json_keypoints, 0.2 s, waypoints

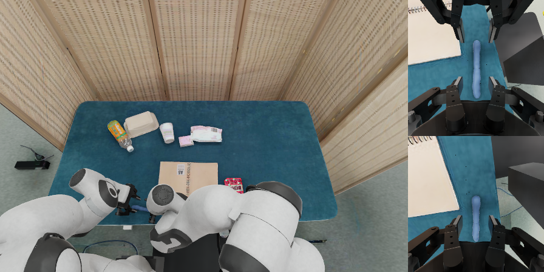R 254 184 79, 5 25 -97, -98 18 0, 44. L 273 274 80, -7 -37 -93, -98 18 0, 44. Camera 56 -16 1121, 48 -1 -88, 1 -100 2
{"right": {"points": [248.6, 153.9, 194.5, 285.9, 178.1, 78.6, 222.8, 189.8, 78.5]}, "left": {"points": [280.5, 318.9, 191.0, 241.0, 280.1, 79.8, 304.1, 268.4, 80.0]}}

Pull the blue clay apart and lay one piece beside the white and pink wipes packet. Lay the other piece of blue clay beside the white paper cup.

{"right": {"points": [249.1, 159.2, 174.8, 282.0, 184.2, 58.7, 226.8, 194.4, 58.9]}, "left": {"points": [280.0, 324.9, 171.3, 244.4, 285.5, 60.0, 299.6, 274.9, 60.3]}}
